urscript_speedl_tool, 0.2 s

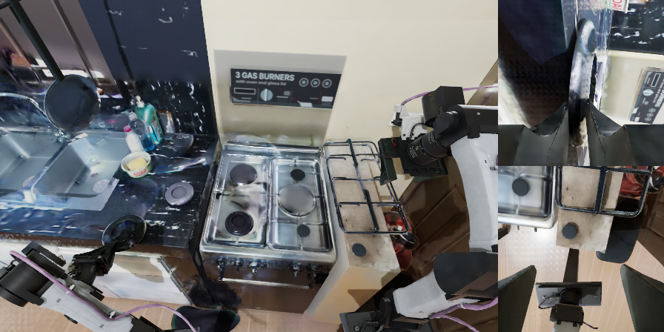R 373 515 418, -3 90 43, 100 1 6, 87. L -493 809 383, -7 24 97, 6 -97 24, 14. Camera 821, -2 74 68, 100 3 0

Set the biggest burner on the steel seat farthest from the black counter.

speedl(in_tool([0.000, 0.000, 0.000, 0.00, 0.00, 0.00]), a=5) # right
rq_move(0) # right
speedl(in_tool([0.014, 0.075, -0.008, -0.12, 0.03, 0.09]), a=5) # left
rq_move(255) # left
